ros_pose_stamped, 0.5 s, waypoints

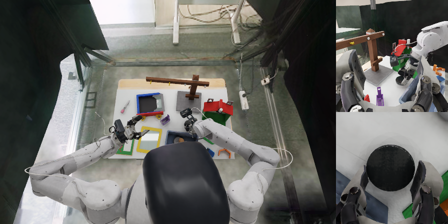R 446 -115 31, 39 24 -89, 50 -86 -2, 67. L 366 146 296, 44 -84 32, -89 -46 -1, 84. Camera 29 17 1239, 39 1 -92, 0 -100 -1
right_pose: {position: {x: 0.4456, y: -0.1150, z: 0.0313}, orientation: {x: -0.939, y: -0.252, z: -0.224, w: 0.070}}
right_gripper: {position: 0.0666}
left_pose: {position: {x: 0.3659, y: 0.1464, z: 0.2963}, orientation: {x: 0.499, y: -0.305, z: 0.695, w: 0.418}}
left_gripper: {position: 0.0839}

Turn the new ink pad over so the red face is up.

right_pose: {position: {x: 0.4282, y: -0.0963, z: 0.1363}, orientation: {x: -0.916, y: -0.166, z: -0.156, w: 0.331}}
right_gripper: {position: 0.0257}
left_pose: {position: {x: 0.3648, y: 0.0860, z: 0.2789}, orientation: {x: 0.500, y: -0.305, z: 0.694, w: 0.419}}
left_gripper: {position: 0.0844}
